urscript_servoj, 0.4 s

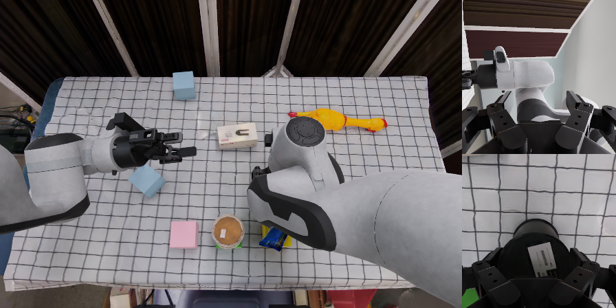R joints -8 9 18 -147 -7 156 -28, 443 -161 79, 0 0 -100, 0 -100 0, 85. L joints 4 20 8 -134 -88 69 18, 459 73 302, 1 -97 26, 0 26 97, 69. Camera 223 -22 838, 37 -1 -93, 0 -100 1
servoj([-0.1347, 0.1637, 0.3135, -2.5621, -0.1297, 2.7163, -0.4971]) # right
rq_move(0) # right
servoj([0.0725, 0.3428, 0.1384, -2.3465, -1.5368, 1.2038, 0.3150]) # left
rq_move(47) # left

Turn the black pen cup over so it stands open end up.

servoj([-0.1387, 0.1528, 0.3240, -2.5670, -0.1268, 2.7093, -0.4958]) # right
servoj([0.0725, 0.3417, 0.1384, -2.3469, -1.5368, 1.2038, 0.3150]) # left
rq_move(46) # left
